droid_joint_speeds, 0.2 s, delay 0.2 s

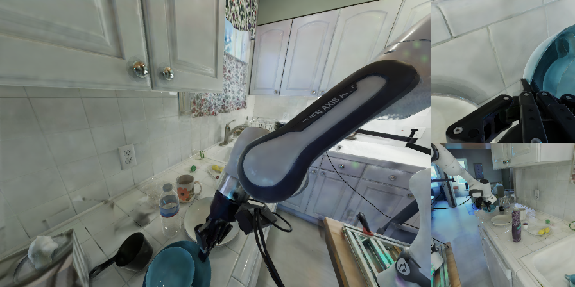R joints 15 9 7 -131 47 154 4, 549 245 86, 21 44 -87, 34 81 48, 3. Camera 433 445 471, 40 -85 -34, -90 -43 3

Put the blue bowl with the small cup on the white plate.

[-0.15, -0.03, -0.12, 0.00, -0.01, -0.16, -0.19, 0.99]
